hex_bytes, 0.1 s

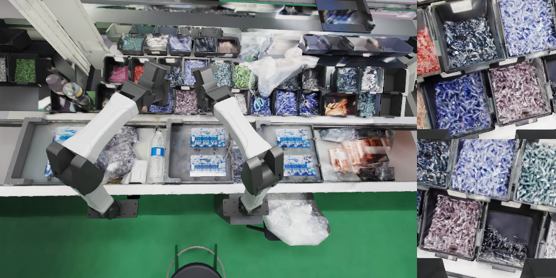R 26 701 386, -12 80 58, 98 0 20, 24. L -145 695 387, 13 80 59, 98 -1 -21, 15. Camera 956, 6 95 31, 100 -6 0

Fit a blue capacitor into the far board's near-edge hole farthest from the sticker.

800800800800800800ADD7DB7E88437B57D887ECD7
